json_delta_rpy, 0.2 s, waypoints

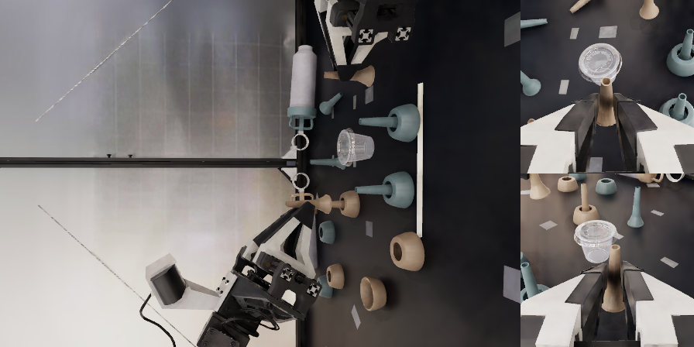R 57 -101 58, 70 70 -12, 71 -71 0, 8. L 88 57 94, 18 -84 -52, -98 -11 -17, 9. Camera -311 7 198, 99 2 -14, -14 0 -99

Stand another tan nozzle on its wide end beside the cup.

{"right": {"position": {"x": 0.3, "y": -0.1, "z": -0.2}, "rotation": {"roll": 0.1, "pitch": -0.2, "yaw": -0.1}, "grip": 0.00}, "left": {"position": {"x": 3.5, "y": 10.5, "z": -11.6}, "rotation": {"roll": -1.1, "pitch": 5.4, "yaw": 4.6}, "grip": 0.00}}
